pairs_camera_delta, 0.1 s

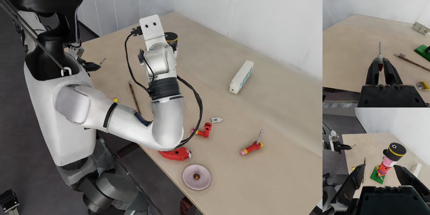R -18 -160 700, -12 -26 96, 96 -29 4, 69. L -258 -166 971, 67 -17 72, 71 41 -57, 11. Camera 624, 0 -73 -69

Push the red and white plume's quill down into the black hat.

R: rotation rx=+0.0 ry=-0.1 rz=-0.1 grip=-1 | L: position x=+13 y=-5 z=-16 rotation rx=+7.9 ry=+8.4 rz=+2.2 grip=-11
